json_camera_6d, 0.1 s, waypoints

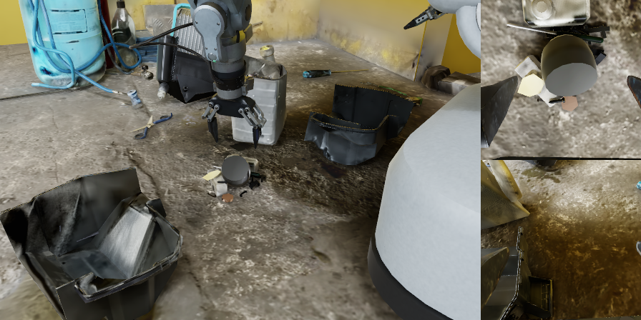R 448 -359 1148, -69 33 64, 51 -40 76, 101. L -9 -35 927, 7 77 64, 93 17 -31, 88. Camera 527, 0 -87 -48
{"right": {"position": [0.448, -0.359, 1.148], "rotation": [-0.510, -0.853, -0.105, 0.513, -0.400, 0.760], "gripper": 0.101}, "left": {"position": [-0.009, -0.035, 0.927], "rotation": [0.349, -0.620, 0.703, 0.934, 0.170, -0.314], "gripper": 0.088}}

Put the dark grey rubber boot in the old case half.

{"right": {"position": [0.447, -0.360, 1.148], "rotation": [-0.511, -0.853, -0.105, 0.512, -0.400, 0.760], "gripper": 0.101}, "left": {"position": [-0.011, -0.035, 0.928], "rotation": [0.353, -0.618, 0.702, 0.933, 0.176, -0.314], "gripper": 0.088}}
